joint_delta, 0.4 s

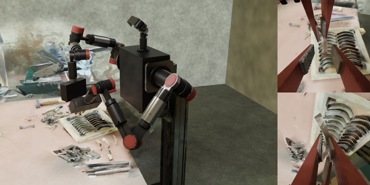R joints 16 103 -3 -67 -73 -90 -39, 428 -40 138, 0 0 -100, -88 -47 0, 10. L joints -128 -89 140 -117 -50 86 6, 418 2 142, 7 -76 -65, -100 -9 0, 32. Torso joints 647. Base. Head -9 49. Camera 831 1531 814, -42 -84 -34, -90 44 0

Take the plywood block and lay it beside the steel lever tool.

R500500500500500500500490 L509494513499521494492498 B500500500 E500499
